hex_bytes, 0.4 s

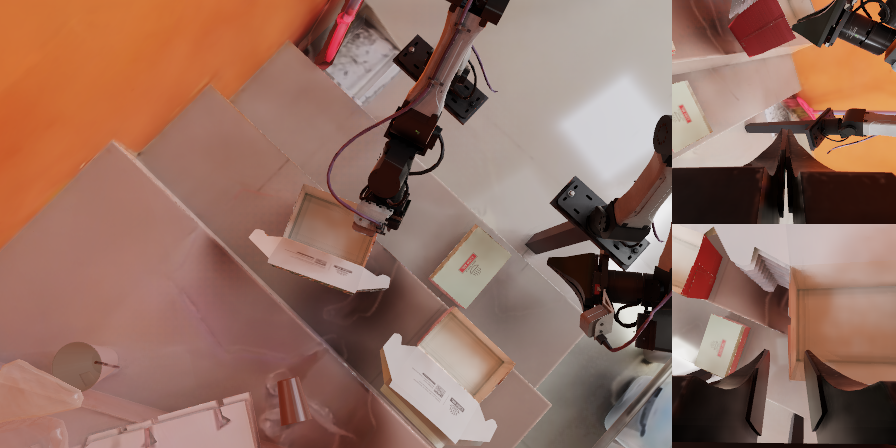R 96 1324 168, -19 66 -72, -93 12 36, 33. L 403 1217 79, -93 34 12, -20 -77 61, 0. Camera 1543, 0 99 13, 100 0 0

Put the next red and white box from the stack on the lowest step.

7BD80A83B8008008009EC80B7F780180E80580AFFF
